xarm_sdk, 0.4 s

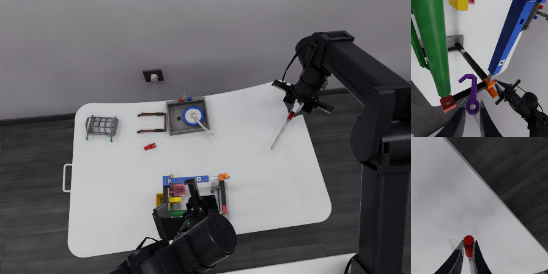R 448 -305 53, -15 9 -98, -65 -76 3, 11. L 214 -36 170, 57 -37 -74, 81 13 57, 15. Camera 135 -7 743, 37 -5 -93, -13 -99 0
right.set_servo_cartesian([447.7, -305.3, 53.3, 178.3, 9.9, -40.5])
right.set_gripper_position(109)
left.set_servo_cartesian([214.0, -35.7, 169.9, 142.5, 21.7, 82.9])
left.set_gripper_position(141)

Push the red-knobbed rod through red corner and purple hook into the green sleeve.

right.set_servo_cartesian([353.5, -264.6, 116.7, 172.1, 13.2, -64.7])
right.set_gripper_position(0)
left.set_servo_cartesian([194.7, -43.2, 140.2, 148.4, 16.5, 77.4])
left.set_gripper_position(0)
